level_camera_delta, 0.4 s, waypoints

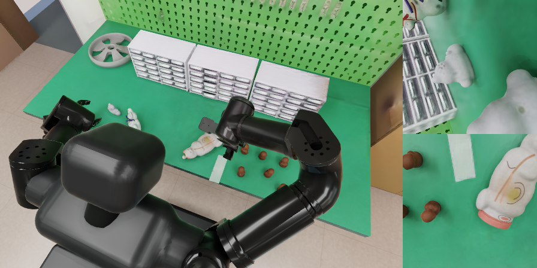R 139 845 440, 19 94 29, 43 -34 83, 107. L -517 933 676, 63 42 65, -59 -28 76, 100. Camera 1040, 0 87 50, 100 0 0

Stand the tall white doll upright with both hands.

R440538546467440492501 L483493508524525503499
